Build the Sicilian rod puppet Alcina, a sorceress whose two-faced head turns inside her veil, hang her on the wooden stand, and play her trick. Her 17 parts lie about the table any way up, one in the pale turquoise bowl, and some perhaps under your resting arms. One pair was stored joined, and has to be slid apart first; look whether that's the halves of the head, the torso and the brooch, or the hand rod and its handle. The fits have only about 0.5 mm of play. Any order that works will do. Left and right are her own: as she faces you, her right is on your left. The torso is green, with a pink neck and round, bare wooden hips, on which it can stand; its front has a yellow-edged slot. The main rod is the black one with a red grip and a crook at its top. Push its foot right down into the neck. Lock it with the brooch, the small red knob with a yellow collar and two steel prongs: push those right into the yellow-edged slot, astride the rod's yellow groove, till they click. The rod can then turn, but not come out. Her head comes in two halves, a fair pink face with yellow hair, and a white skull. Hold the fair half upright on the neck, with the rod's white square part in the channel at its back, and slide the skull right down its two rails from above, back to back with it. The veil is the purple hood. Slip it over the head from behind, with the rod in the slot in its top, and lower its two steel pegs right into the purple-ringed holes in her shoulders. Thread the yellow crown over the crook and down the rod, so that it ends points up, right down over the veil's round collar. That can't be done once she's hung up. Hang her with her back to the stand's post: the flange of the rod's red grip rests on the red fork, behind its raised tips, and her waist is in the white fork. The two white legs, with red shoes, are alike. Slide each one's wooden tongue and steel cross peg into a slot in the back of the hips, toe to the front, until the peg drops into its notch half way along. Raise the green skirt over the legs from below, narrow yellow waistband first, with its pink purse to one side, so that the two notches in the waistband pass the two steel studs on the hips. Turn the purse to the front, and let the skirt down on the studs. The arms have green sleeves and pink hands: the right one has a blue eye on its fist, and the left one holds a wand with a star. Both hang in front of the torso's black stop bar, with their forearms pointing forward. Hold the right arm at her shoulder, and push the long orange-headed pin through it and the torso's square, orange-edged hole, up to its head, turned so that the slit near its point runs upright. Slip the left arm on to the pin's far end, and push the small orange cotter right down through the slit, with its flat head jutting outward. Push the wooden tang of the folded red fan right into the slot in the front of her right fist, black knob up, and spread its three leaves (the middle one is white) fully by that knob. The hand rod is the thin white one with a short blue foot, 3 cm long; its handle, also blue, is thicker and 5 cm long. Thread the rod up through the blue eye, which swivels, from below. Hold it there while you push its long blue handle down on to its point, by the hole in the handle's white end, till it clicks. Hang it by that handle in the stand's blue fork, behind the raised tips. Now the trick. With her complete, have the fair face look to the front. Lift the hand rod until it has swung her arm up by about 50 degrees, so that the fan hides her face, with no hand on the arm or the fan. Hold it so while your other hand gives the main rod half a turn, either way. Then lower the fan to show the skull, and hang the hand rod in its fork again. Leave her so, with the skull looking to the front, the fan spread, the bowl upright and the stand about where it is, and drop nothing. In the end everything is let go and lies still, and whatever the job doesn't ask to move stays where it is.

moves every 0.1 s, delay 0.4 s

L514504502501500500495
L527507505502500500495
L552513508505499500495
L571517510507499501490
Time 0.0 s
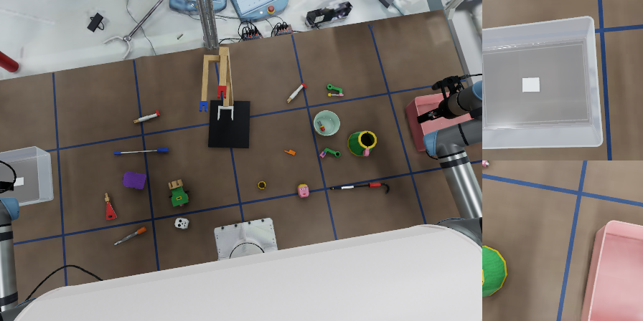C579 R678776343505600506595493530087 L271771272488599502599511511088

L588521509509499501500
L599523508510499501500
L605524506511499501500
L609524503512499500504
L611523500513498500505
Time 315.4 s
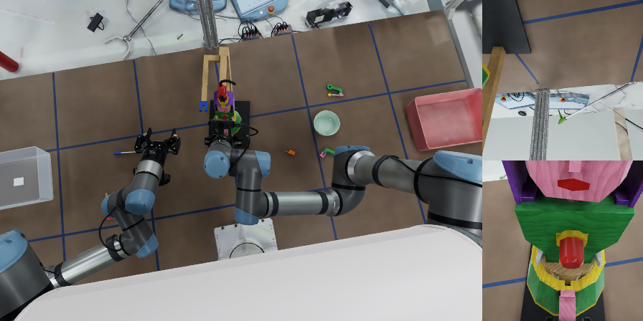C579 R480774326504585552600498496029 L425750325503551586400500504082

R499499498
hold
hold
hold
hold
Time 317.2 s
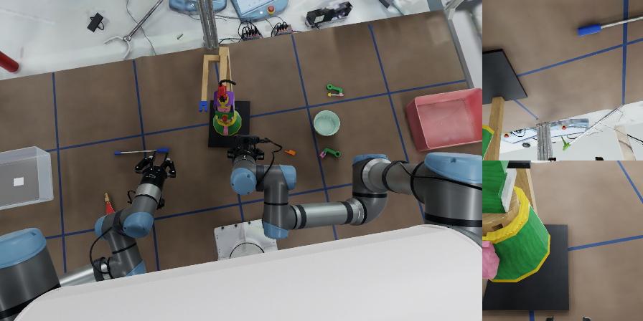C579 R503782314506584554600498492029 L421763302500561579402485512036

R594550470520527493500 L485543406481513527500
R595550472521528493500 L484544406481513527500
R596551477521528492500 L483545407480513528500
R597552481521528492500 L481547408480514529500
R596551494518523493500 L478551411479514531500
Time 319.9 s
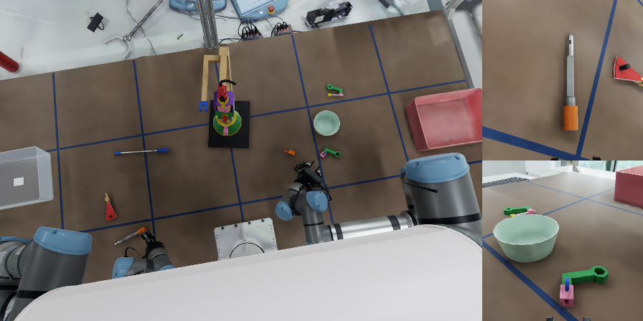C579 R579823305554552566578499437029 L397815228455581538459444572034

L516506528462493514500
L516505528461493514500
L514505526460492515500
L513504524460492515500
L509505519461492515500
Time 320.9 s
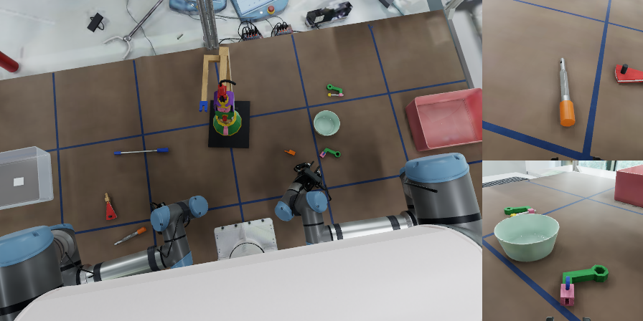C579 R578823305554552566578500437029 L403820241431569477459490591034

L494503497495499502500
L497501499
hold
hold
hold
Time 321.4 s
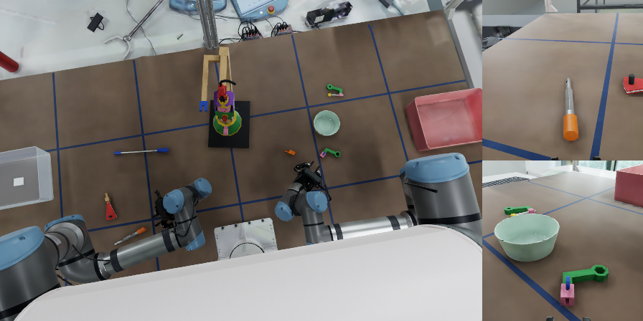C579 R578823305554552566578500437029 L400823242427554458455508589034

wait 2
R504502505501500499500 L496502497
R507505509503500497500 L491504494501500500500
R511507513505500496500 L486506491502500501500
R513509516506500494500 L483507489503500501500
R514509517507500494500 L481508488503500501500
R511508514506500495500 L485507490
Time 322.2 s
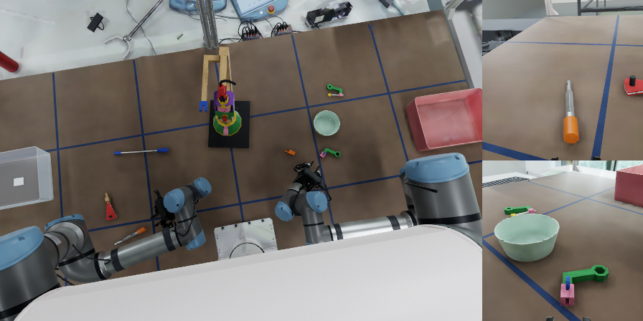C579 R578823305554552566578500437029 L399823241427553457455509589034

R511508514506500495500 L485507490502500501500
R511507514505500496500 L486506490502500501500
R511507514505500496500 L486506490
R510507513505500496500 L486506490502500501500
R509507512505500496500 L487506491
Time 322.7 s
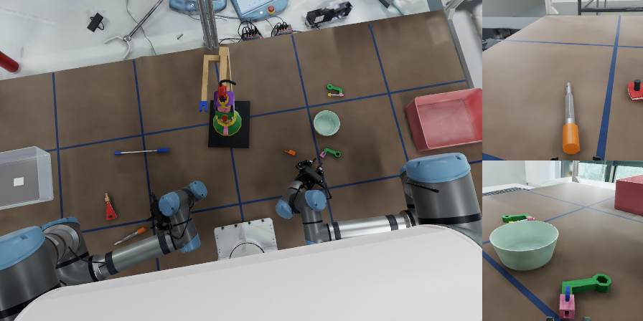C579 R582826309556545569578499437029 L394825239426553458454506589034

R509506511504500496500 L488505492502500501500
R507505509503500497500 L491504493
R506504508502500498500 L492504494
R505504508 L493504494
R505504507 L493505495
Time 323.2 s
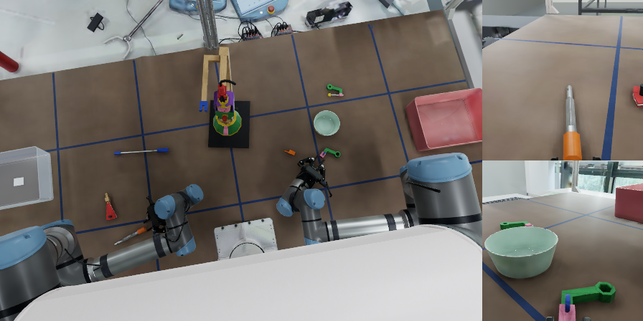C579 R585828313558540571578499437029 L390827236426553459454504589034

R505504507 L493505495
R506504507 L493505496
R506504507 L494504496
R505503506 L495504496
R505503505 L495504496
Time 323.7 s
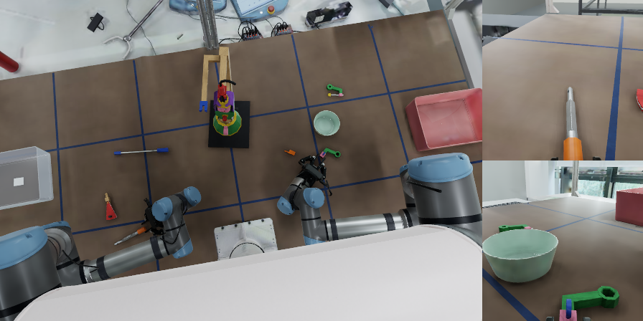C579 R586829315559537572578499437029 L388828235426553459454503589034

R505502505 L496503496
R504502505 L496503496
R504502504 L496503497
R504502504 L496503497
R504502504 L496503497
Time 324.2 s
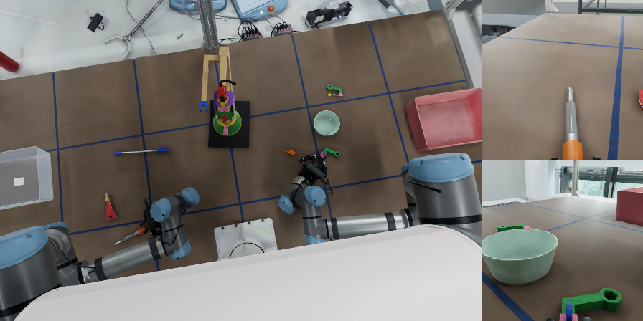C579 R588830317559537572578499437029 L386829234426553459454503589034

R504502504 L496503497
R503502504 L497503497
R503502504 L497503497
R503502504 L497503497
R504503504 L496503497
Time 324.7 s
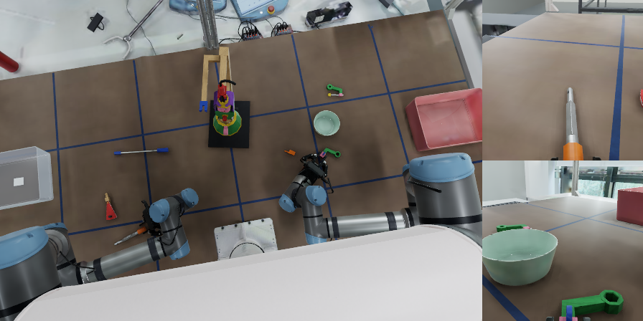C579 R588830318559537572578499437029 L385830233426553460454503589034

R504503504 L496503497
R504502504 L496503497
R503502503 L497502497
R502501502 L498502497
R502501502 L499501498
